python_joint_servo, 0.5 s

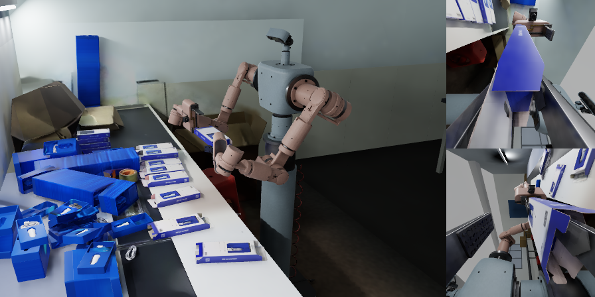R joints -66 91 96 -88 90 100 22, 413 -29 329, -8 100 0, -1 0 -100, 82. L joints -118 -97 80 -88 -90 113 -27, 385 128 283, -26 -96 0, 0 0 100, 29. Camera 944 1739 874, -32 -88 -34, -94 34 0
right.servo_j([-1.153, 1.592, 1.667, -1.534, 1.573, 1.740, 0.389])
right.gripper.move(0.082)
left.servo_j([-2.061, -1.696, 1.404, -1.543, -1.562, 1.972, -0.477])
left.gripper.move(0.029)

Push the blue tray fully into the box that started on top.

right.servo_j([-1.148, 1.577, 1.675, -1.528, 1.588, 1.750, 0.391])
left.gripper.move(0.025)
